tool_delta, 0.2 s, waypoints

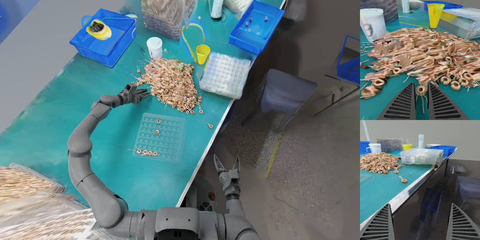R 280 1090 279, 4 37 93, 100 -2 -4, 119. L -210 1109 727, 54 59 60, 75 -1 -66, 27. Camera 1143, 1 91 42, 100 -1 0

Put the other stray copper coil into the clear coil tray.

L498500504500500500501
